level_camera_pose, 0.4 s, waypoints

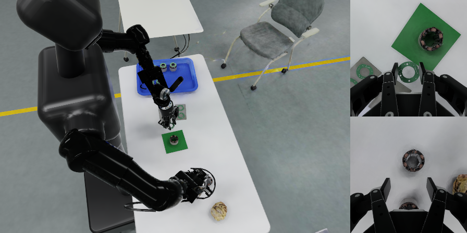R 127 1079 314, 24 94 26, 72 0 -69, 67. L -14 1082 630, 18 97 -15, -64 0 -77, 41. Camera 1146, 0 84 54, 100 0 0
R532770328524594526572500431067 L496770407518597485436500423041

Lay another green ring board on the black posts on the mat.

R532770328524594526572500431068 L501769390518597486437501423031
